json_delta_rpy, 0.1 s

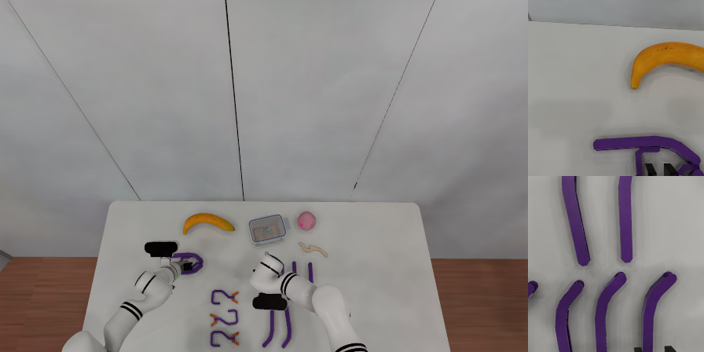R 429 -46 51, 24 0 -97, 4 100 1, 27. L 472 237 43, 46 -6 -88, -1 -100 7, 15. Camera 67 -22 1351, 50 -1 -87, -1 -100 1

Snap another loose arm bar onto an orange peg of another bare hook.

{"right": {"grip": 0.40}, "left": {"position": {"x": -26.2, "y": -17.7, "z": -2.0}, "rotation": {"roll": 0.6, "pitch": 2.3, "yaw": -0.1}}}
